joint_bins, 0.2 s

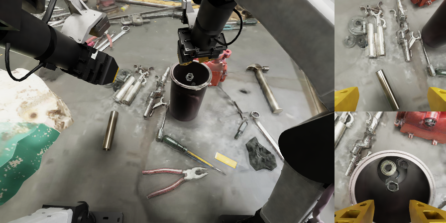R joints 26 113 124 -82 5 13, 391 -49 252, 32 8 -94, 23 -97 0, 35. L joints -2 77 85 -67 14 20, 318 183 281, 50 -24 -83, -43 -90 0, 68. Camera 33 21 546, 54 -1 -84, 2 -100 2

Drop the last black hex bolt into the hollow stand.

127 138 145 114 128 147 98 128 128 128 128 128 128 186
